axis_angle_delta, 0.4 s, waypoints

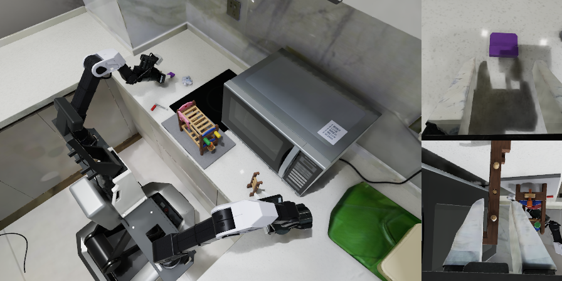R 377 -406 99, 35 67 -66, -88 47 0, 27. L 528 408 38, 81 16 -56, 20 -98 0, 54. Camera 37 -514 989, 35 39 -85, 74 -67 0

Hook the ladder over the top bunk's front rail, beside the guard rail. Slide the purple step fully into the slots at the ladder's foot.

right position: -2.5 1.0 5.6; rotation: -0.78 -0.30 0.55 28.5; gripper: 3.2
left position: 0.0 0.0 0.0; gripper: 5.4
